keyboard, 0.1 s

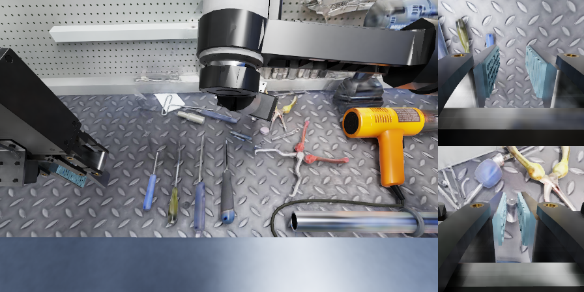R 91 387 379, 24 75 62, 92 3 -39, 12. L -200 288 143, -1 100 8, -100 -1 0, 28. Base. Head 0 55. Camera 434, -1 82 57, 100 1 0

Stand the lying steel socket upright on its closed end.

R> f1 i4 l2 x12 L> z2
